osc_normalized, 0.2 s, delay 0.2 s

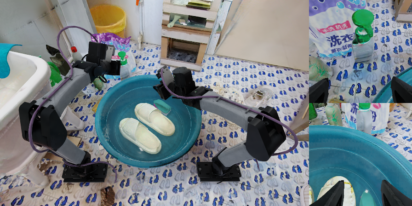R 342 -30 241, 64 60 -48, 69 -73 1, 41. L 438 200 274, 77 -13 -62, -16 -99 0, 69. Camera -193 2 855, 57 -2 -82, -1 -100 1

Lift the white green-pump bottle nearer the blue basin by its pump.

[0.002, 0.012, 0.058, 0.058, -0.058, -0.020, 0.06, 0.038, -0.012, -0.029, 0.008, 0.002, -0.008, -0.52]
